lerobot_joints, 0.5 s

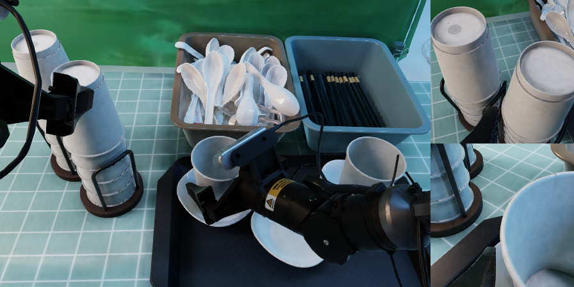R joints 42 110 -47 3 -32 -1, 359 24 78, 67 59 -45, 65 -76 -2, 99. L joints -14 58 -52 -1 32 1, 314 222 278, 79 -18 -58, -23 -97 -1, 94. Camera 13 39 526, 67 -1 -74, 0 -100 2
{"right_j1.pos": 42.5, "right_j2.pos": 110.1, "right_j3.pos": -47.4, "right_j4.pos": 2.5, "right_j5.pos": -32.1, "right_j6.pos": -1.0, "right_grip.pos": 99, "left_j1.pos": -13.6, "left_j2.pos": 58.1, "left_j3.pos": -52.2, "left_j4.pos": -0.5, "left_j5.pos": 32.3, "left_j6.pos": 0.7, "left_grip.pos": 94}

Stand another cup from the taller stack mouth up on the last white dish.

{"right_j1.pos": 43.3, "right_j2.pos": 93.4, "right_j3.pos": -41.8, "right_j4.pos": 4.3, "right_j5.pos": -25.1, "right_j6.pos": -2.9, "right_grip.pos": 100, "left_j1.pos": -13.6, "left_j2.pos": 58.1, "left_j3.pos": -52.2, "left_j4.pos": -0.5, "left_j5.pos": 32.3, "left_j6.pos": 0.7, "left_grip.pos": 95}
